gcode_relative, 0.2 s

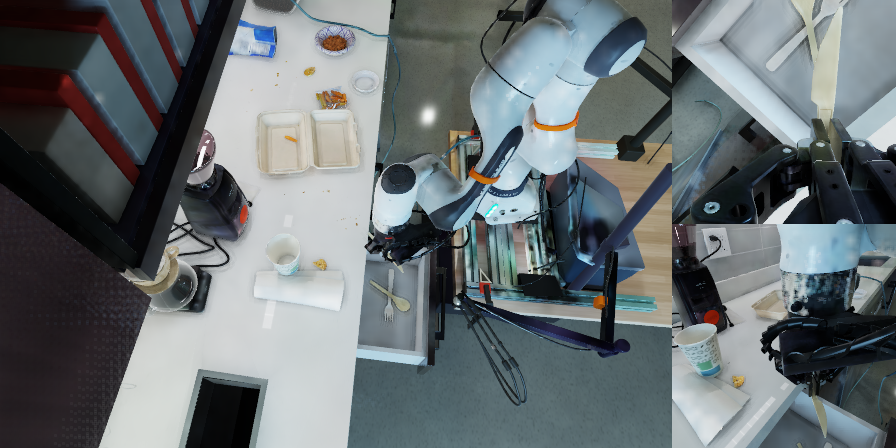R 331 254 40, -1 0 -100, 72 69 0, 10. Camera 407 732 1114, 5 -45 -89, -100 -9 -1

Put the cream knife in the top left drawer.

G91 G1 X-13.3 Y13.1 Z-4.8 A0.0 B-0.2 C-2.5 S0.0
